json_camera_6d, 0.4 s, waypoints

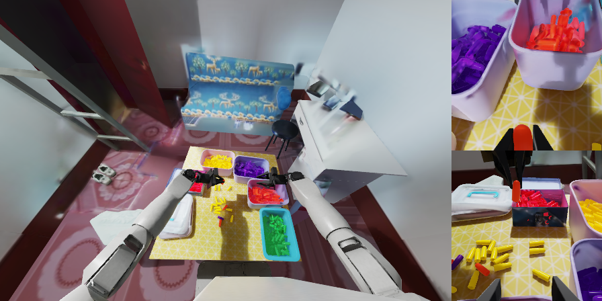R 196 176 855, -97 7 24, 10 -76 65, 35. L -19 184 866, 87 21 44, 10 80 -59, 13. Base. Camera 1003, 0 -63 -78
{"right": {"position": [0.196, 0.176, 0.855], "rotation": [-0.227, -0.649, -0.726, 0.100, -0.757, 0.646], "gripper": 0.035}, "left": {"position": [-0.019, 0.184, 0.866], "rotation": [0.481, -0.559, -0.675, 0.104, 0.801, -0.589], "gripper": 0.013}, "base": [0.000, 0.000, 0.000]}

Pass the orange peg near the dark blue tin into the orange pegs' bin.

{"right": {"position": [0.151, 0.181, 0.860], "rotation": [-0.174, -0.606, -0.776, -0.086, -0.776, 0.625], "gripper": 0.036}, "left": {"position": [0.033, 0.179, 0.849], "rotation": [0.168, -0.618, -0.768, 0.081, 0.785, -0.614], "gripper": 0.008}, "base": [0.000, 0.000, 0.000]}
